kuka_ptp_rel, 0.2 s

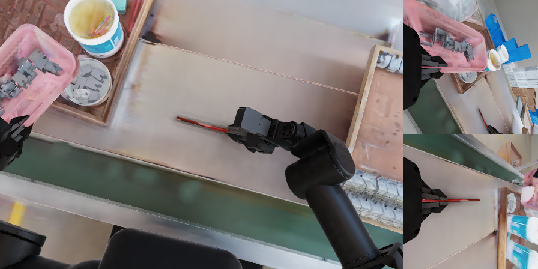R joints -18 -33 44 -101 6 30 56, 369 -44 26, 2 64 -77, 100 -2 0, 6. L joints 12 118 -69 -128 57 -35 30, 240 411 144, 70 -13 -70, -37 -90 -21, 3. Camera 169 -15 1111, 16 4 -99, 27 -96 0

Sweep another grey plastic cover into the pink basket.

R: GRIP(0.0)
L: PTP_REL {A1 -1.40, A2 -1.90, A3 6.05, A4 2.68, A5 7.65, A6 5.85, A7 -0.50}
L: GRIP(0.0)
